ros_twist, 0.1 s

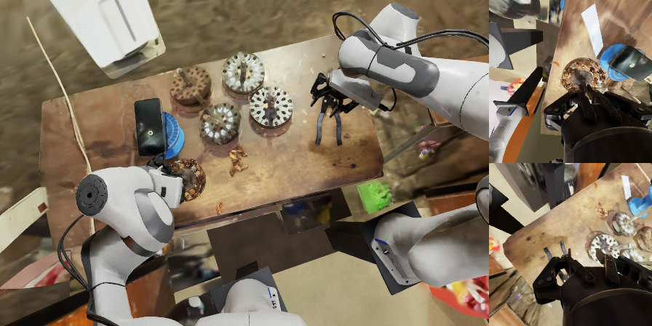R 448 -172 159, -20 47 -86, 77 62 16, 62. L 404 288 244, 8 -29 -95, 98 19 2, 16. Camera 241 167 1133, 15 -6 -99, -39 -92 0

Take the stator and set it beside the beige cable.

right_twist: {linear: {x: 0.055, y: -0.157, z: -0.106}, angular: {x: -0.68, y: -0.51, z: 0.49}}
right_gripper: {position: 0.062}
left_twist: {linear: {x: 0.069, y: 0.244, z: -0.059}, angular: {x: 0.04, y: -0.01, z: 0.54}}
left_gripper: {position: 0.000}
